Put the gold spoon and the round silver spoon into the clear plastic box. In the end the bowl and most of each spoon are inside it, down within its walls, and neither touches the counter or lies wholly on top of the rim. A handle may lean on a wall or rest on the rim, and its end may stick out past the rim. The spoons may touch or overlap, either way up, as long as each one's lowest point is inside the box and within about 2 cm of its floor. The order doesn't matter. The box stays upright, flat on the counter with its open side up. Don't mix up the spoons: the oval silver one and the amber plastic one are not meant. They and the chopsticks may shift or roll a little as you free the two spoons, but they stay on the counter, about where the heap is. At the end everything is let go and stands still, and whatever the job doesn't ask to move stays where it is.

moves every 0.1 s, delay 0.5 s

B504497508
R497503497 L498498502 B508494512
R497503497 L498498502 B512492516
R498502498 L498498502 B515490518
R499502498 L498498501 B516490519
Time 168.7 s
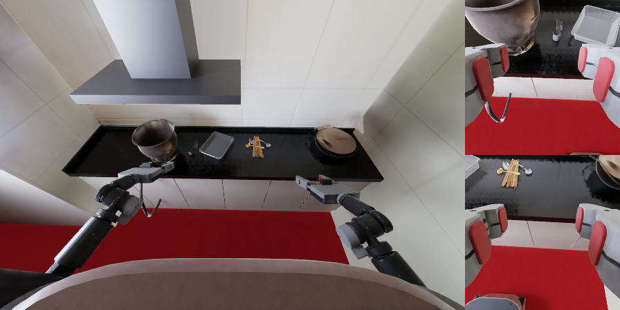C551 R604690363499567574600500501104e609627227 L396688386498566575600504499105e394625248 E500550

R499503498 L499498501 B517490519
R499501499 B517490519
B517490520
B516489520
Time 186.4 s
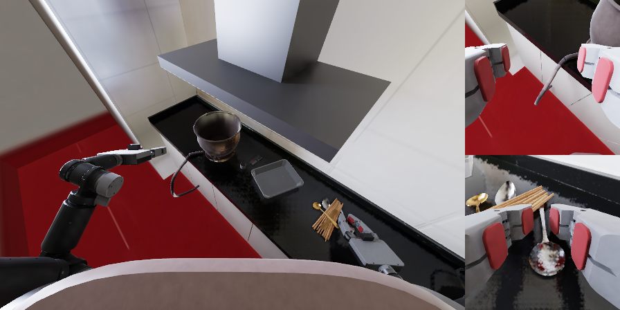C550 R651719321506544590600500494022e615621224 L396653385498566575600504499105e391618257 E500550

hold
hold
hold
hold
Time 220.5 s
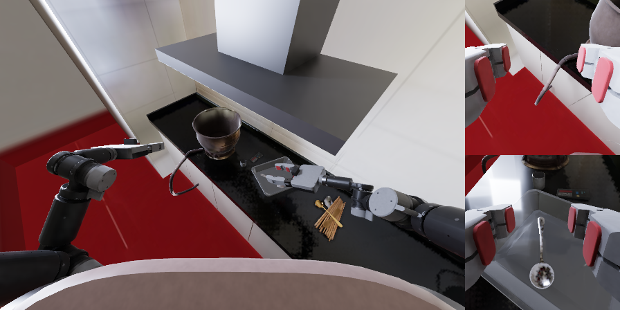C550 R556694378437556553564500577085e613597280 L394644387499566575600504498105e387615264 E500550

hold
hold
hold
hold
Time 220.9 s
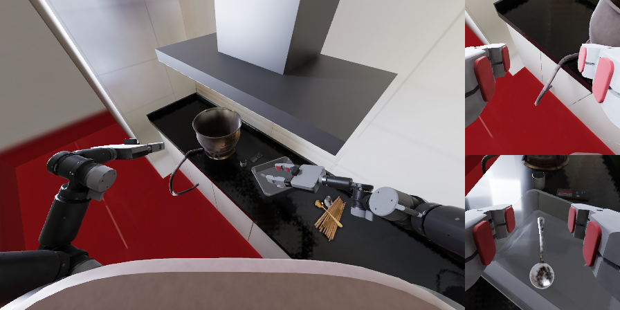C550 R556694378437556553564500577085e613597280 L394644387499566575600504498105e387615264 E500550

hold
hold
hold
hold
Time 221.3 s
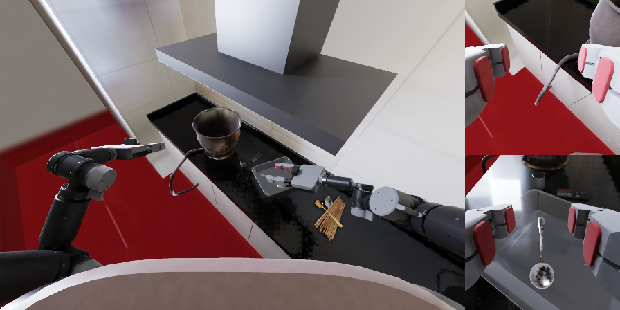C550 R556694378437556553564500577085e613597280 L394644387499566575600504498104e387615264 E500550

hold
hold
hold
hold
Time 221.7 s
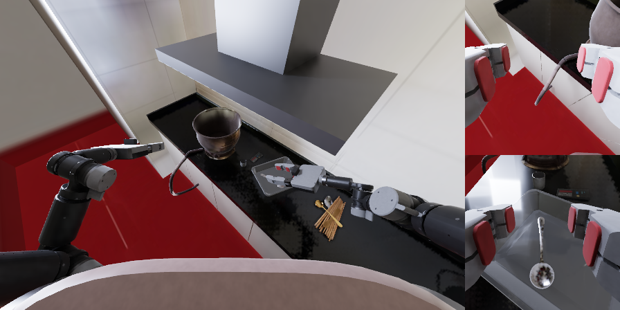C550 R556694378437556553564500577085e613597280 L394644387499566575600504498105e387615264 E500550

hold
hold
hold
hold
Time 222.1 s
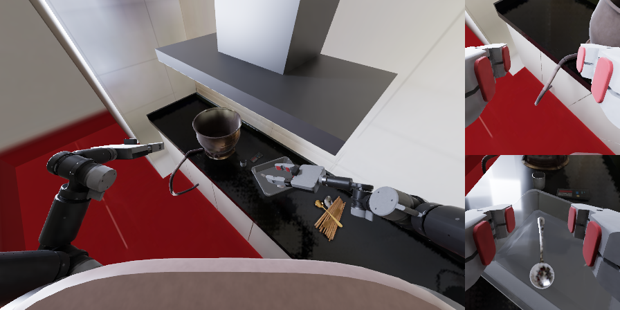C550 R556694378437556553564500577085e613597280 L394644387499566575600504498105e387615264 E500550

hold
R501499499e501500499
R506498498500502503500e502506494
R514498497501505506500e503515485
